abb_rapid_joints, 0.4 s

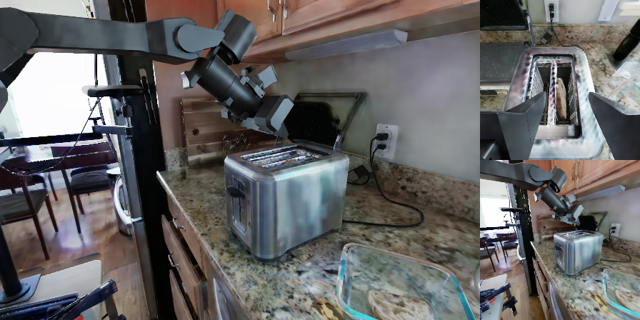R joints 4 116 117 -41 5 4, 562 26 265, 76 -3 -64, -3 -100 1, 55. Camera 263 -356 351, 47 83 -29, 87 -50 -2
MoveAbsJ [4.1,116.1,117.1,-41.3,4.7,3.5], vmax, fine, tool0;
g_MoveTo 55.1;

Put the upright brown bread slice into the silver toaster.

MoveAbsJ [4.4,113.9,115.3,-41.4,5.1,3.5], vmax, fine, tool0;
g_MoveTo 60.3;
